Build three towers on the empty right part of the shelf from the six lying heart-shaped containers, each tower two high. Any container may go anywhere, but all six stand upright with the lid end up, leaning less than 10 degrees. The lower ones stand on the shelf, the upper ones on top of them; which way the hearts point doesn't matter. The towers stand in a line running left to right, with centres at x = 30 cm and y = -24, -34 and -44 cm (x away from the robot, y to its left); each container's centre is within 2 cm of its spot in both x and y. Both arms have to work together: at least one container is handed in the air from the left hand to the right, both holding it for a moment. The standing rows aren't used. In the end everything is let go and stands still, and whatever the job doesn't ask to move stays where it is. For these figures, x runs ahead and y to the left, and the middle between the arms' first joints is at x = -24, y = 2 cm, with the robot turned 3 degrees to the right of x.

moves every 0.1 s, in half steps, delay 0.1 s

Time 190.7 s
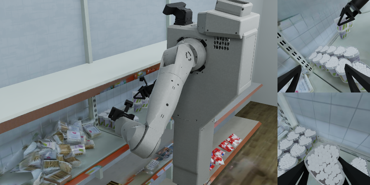C521 R492695742412545516519502598050e646664758 L473694674487511598590542507088e508659520

R508506514504504502500 L510512473499492491500
R506502508 L508510484
R502500503 L505504494
L506502498
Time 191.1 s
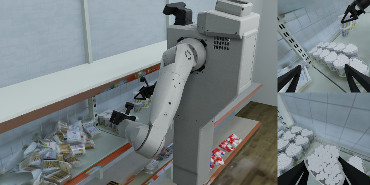C521 R493696744412543519521500598050e647664757 L474696670482513597592538512088e512657517

L506500498
L503500498
hold
hold
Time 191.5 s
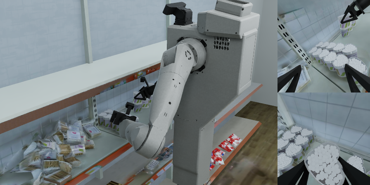C521 R493696744412543519521500598050e647664757 L474696670482513597592538512088e512657517

hold
R499500523500504500500
R499500546500510500500
R499502583500520500500
R498506606500530500500
R499514600500526500500
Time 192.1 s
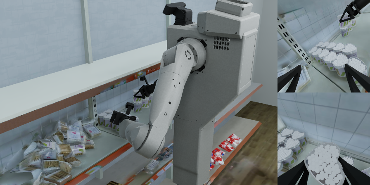C521 R493696755414543528531500595050e647663757 L474696670482513597592538512088e512656517

R497522581500518500500
R496530545500508500500e495516486
R494532526e497518485
R496528508
